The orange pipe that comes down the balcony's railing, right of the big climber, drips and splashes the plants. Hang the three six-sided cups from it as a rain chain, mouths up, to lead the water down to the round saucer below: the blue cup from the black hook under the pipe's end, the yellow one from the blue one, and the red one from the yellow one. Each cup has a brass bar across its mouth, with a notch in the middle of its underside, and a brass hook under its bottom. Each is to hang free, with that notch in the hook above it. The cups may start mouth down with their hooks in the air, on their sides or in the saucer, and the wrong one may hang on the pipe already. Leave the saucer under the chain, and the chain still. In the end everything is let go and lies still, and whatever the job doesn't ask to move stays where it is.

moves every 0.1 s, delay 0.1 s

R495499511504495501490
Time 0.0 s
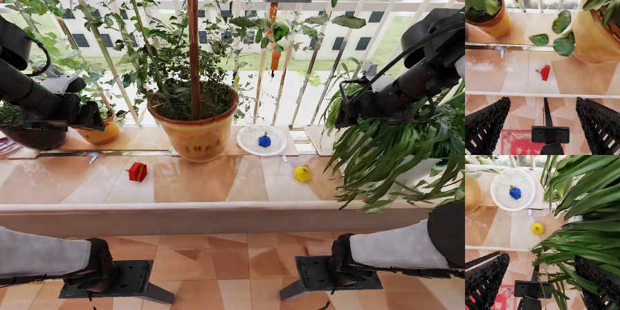C546 R582569344497589545600501503094 L404571341497590543600502503094

R491498522509489501490
R481510538511479503494
R472523550511471505500
R464538557510465507500
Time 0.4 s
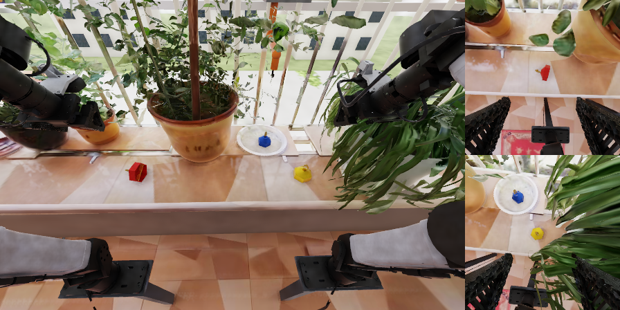C546 R579575353489587548598502520085 L404571341497590543600502503094

R459545560511461508500
R456546559513460509500
R455544558515460510500
R455543557516461511500
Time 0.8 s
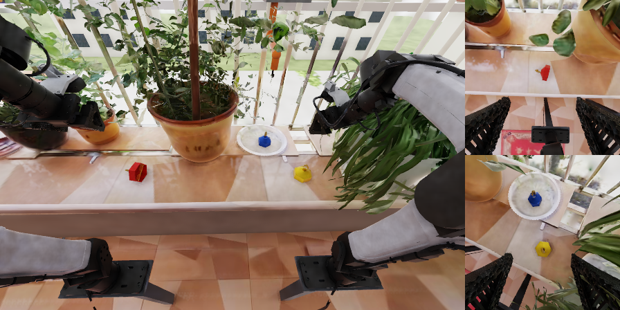C546 R570592367469584544587507549085 L404571341497590543600502503094

R455544555517461512500
R455546552516462513500
R455547549516464514500
R462544547514470511500
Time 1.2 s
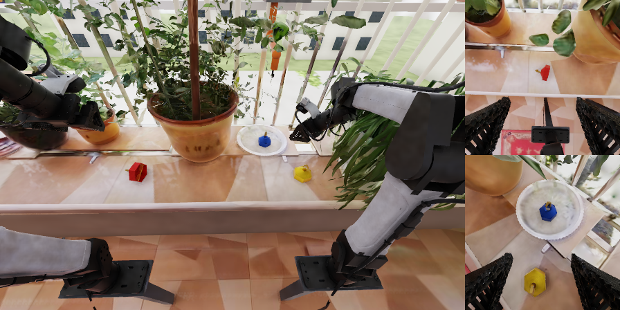C546 R560612383448578535565510575085 L404571341497590543600502503094

R468536548513477509500
R477519543513485505500
R482509536510492502500
R484500526508495502500
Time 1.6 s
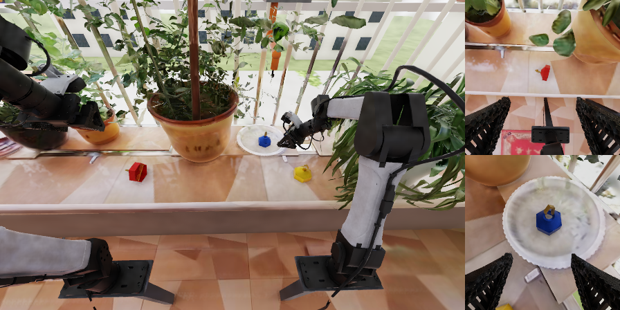C546 R555626395441574532552506585085 L404571341497590543600502503094

R485496522506497501500
R489497514504497502500
R492499508502498502500
R495500504
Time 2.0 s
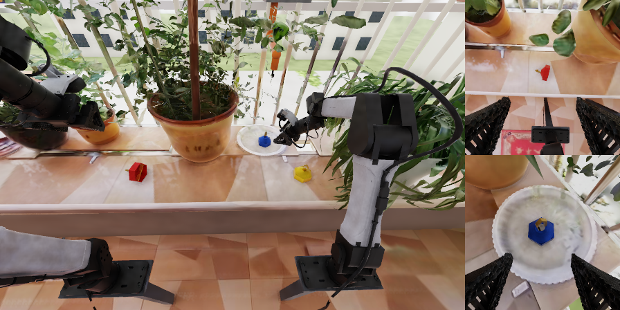C546 R552625400440572534550500587085 L404571341497590543600502503094

R495500504
R495501503
R495501503
R495500502
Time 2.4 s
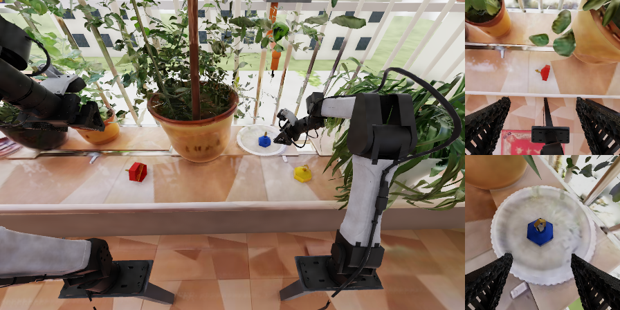C546 R552626400440572534550500587085 L404571341497590543600502503094

R495499501
R496497500
R496497500
R497498500
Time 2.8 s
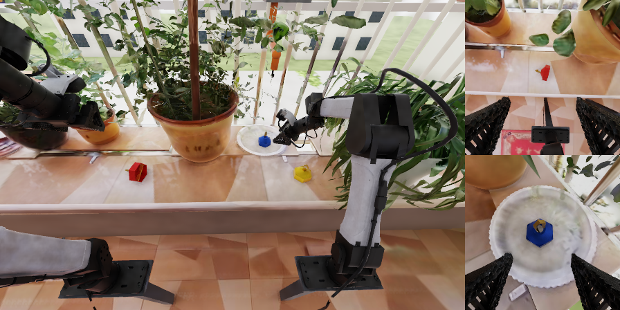C546 R552625401440572534550500587085 L404571341497590543600502503094

R498499499
hold
hold
hold
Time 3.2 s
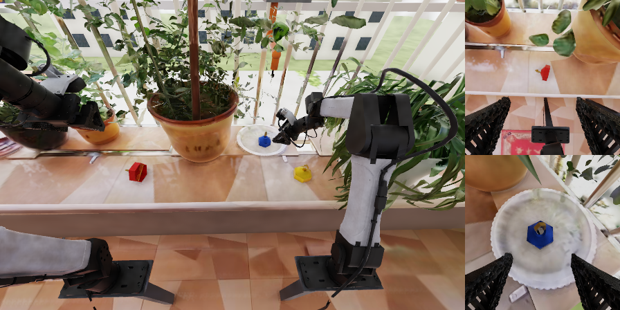C546 R551625401439571534549500587085 L404571341497590543600502503094

hold
R498503503500501500500
R496504507501502500500
R487511512
R480517514
R477522515
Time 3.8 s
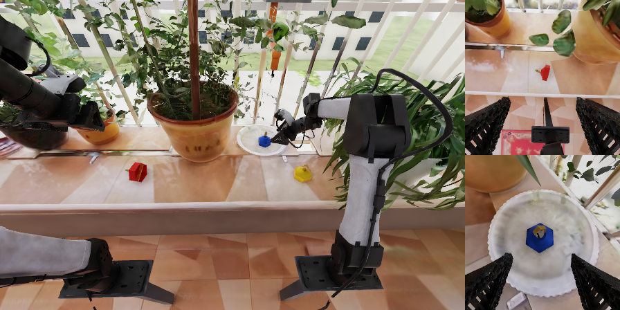C546 R546629403437570533548501588085 L404571341497590543600502503094

R478523515
R484521514501503498500
R489520513500503497500
R497513512500504497500
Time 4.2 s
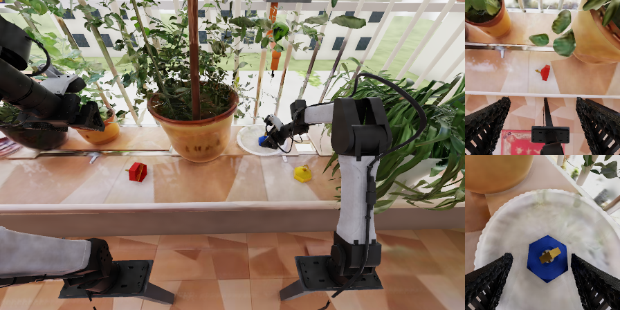C546 R538636404435570531546504589085 L404571341497590543600502503094

R503506510501504497500
R506500508502504497500
R507498508502504496500
R507499507502504496500
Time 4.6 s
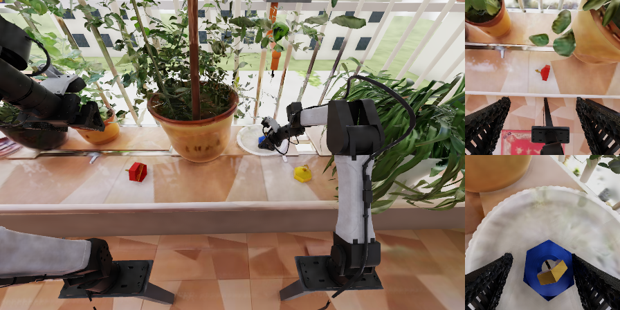C546 R537638405435570531547504588085 L404571341497590543600502503094

R508499506501504496500
R506499506501503497500
R505498504501502498500
R503497503
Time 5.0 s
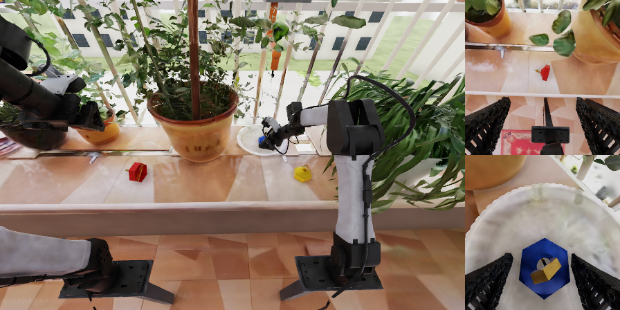C546 R538638406438571533549502587085 L404571341497590543600502503094

R502498501
R501498501
R501498500
R500498500
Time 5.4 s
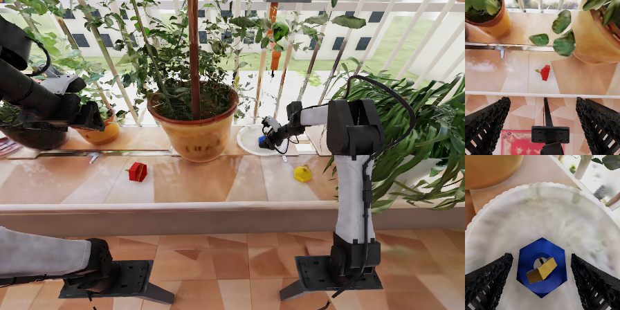C546 R539638406439572533549502587085 L404571341497590543600502503094

R500498500
R500498500
R500498500
R499498500
R499498500
R499498500
R500498500501500500460
R499498500501500500460
R500498500500500500460
R500499499500500500460
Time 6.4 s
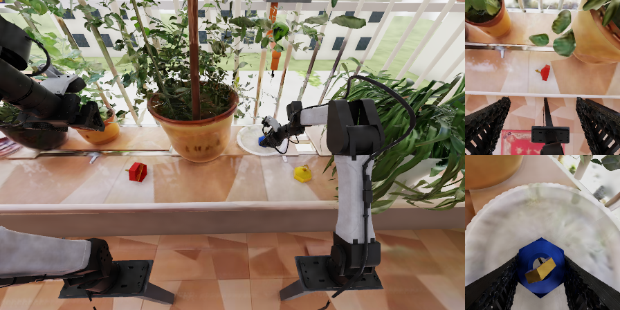C546 R539638407439572534550502587056 L404571341497590543600502503094

R500499499500500500460
R500499498500500500460
R502491491497499501490
R504483484495497501490
R506470479494497502490
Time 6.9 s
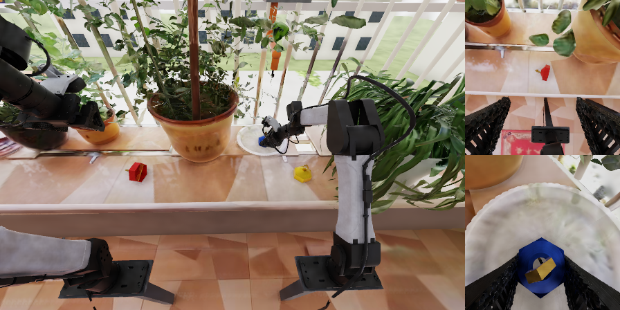C546 R539638406439572533549502587056 L404571341497590543600502503094

R508456476494497503490
R505442475498493503490
R499434473501488504490
R480444455502479504490
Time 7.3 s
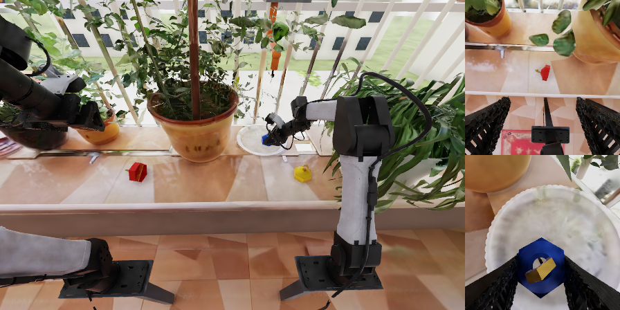C546 R542627401439574529547505588056 L404571341497590543600502503094

R465459437501471503490
R458477423500467503490
R452491414499464503490
R454505418501464504490
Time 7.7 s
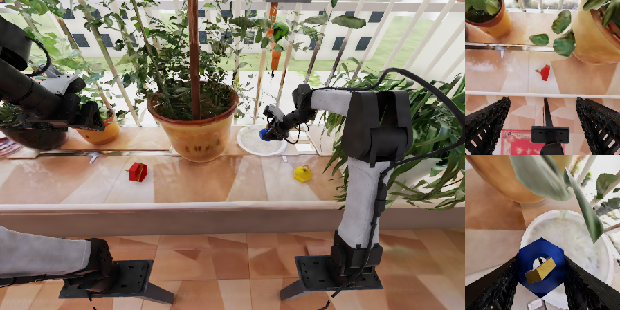C546 R530617383433573514518498598056 L404571341497590543600502503094

R459511427505466505490
R465519433505470506490
R468523436504473507490
R473531449500481507490
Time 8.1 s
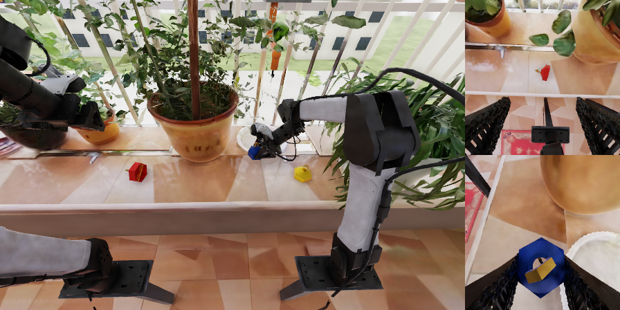C546 R520625365431573496492498600056 L404571341497590543600502503094

R478537460496488506490
R485533473495493505490
R489530480494496504490
R494527488495497502490
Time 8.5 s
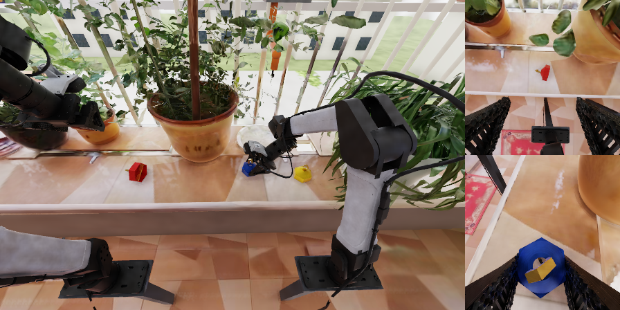C546 R516634357431572491483497599056 L404571341497590543600502503094

R497526492495498500490
R498520492495498500490
R499515490495498500490
R499512488494498500490
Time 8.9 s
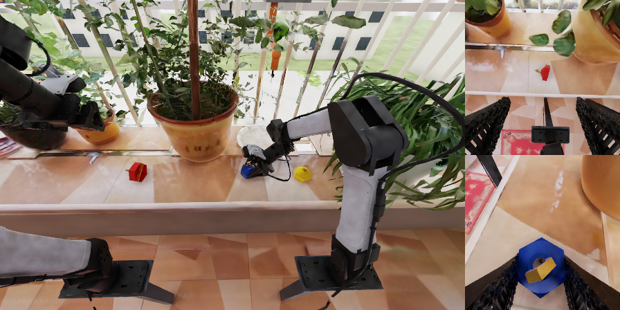C546 R515637358431572491483496598056 L404571341497590543600502503094

R499512487494498500490
R499512487494498499490
R499512487494498499490
R500511488494499500490
R500508490495499500490
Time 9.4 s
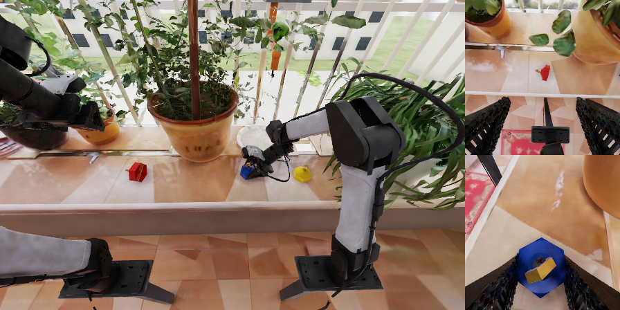C546 R515639357431572489482498598056 L404571341497590543600502503094

R501504492497499500490
R500500495
R500499496
R500499497
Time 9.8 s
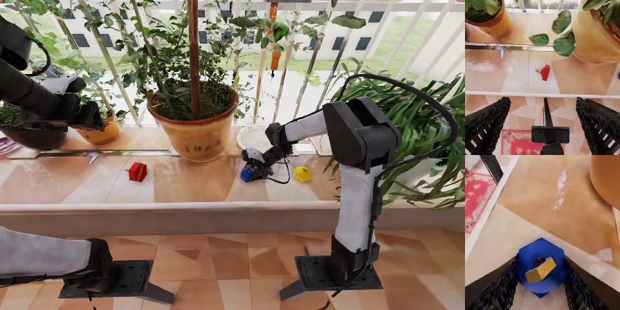C546 R515641356432572488482499598056 L404571341497590543600502503094

R499498497
R499498497
R500499497
R500499498
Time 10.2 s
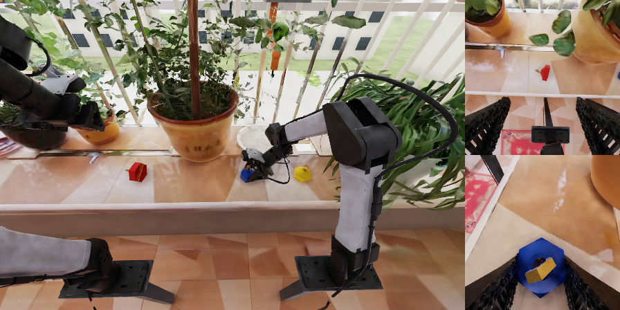C546 R515640356432572487482500598056 L404571341497590543600502503094

hold
hold
hold
hold
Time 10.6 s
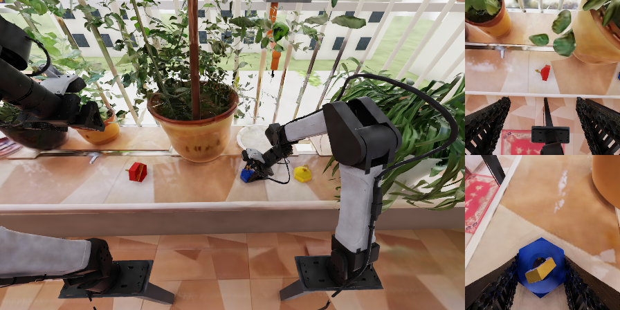C546 R515640355431571487481501598056 L404571341497590543600502503094

hold
R500499501500500500519 L505502502500502501490
R500500500500500500519 L510503503500504501490
R500499500500500500517 L530511503498513502494
R501500500 L547518502497520502500
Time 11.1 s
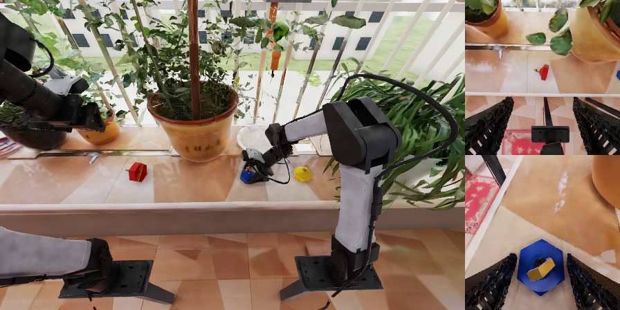C546 R515640355431571486481501598073 L407573341499591542600502498085

R507490498499499499500 L563524496495528503500
R513480497 L568524489495531504500
R524474499499499496500 L570521484497533504500
R533468505501501494500 L569520482498534504500
